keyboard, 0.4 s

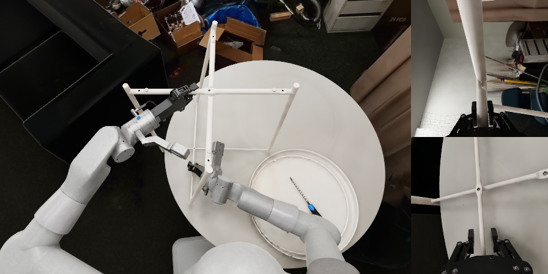R -50 1074 328, -41 71 57, 85 53 -5, 26. L -34 628 412, 79 -9 60, 7 100 5, 16. Camera 1113, 0 92 39, 100 0 0

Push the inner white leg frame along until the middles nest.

R> a3 f6 w4 x26 L> x16
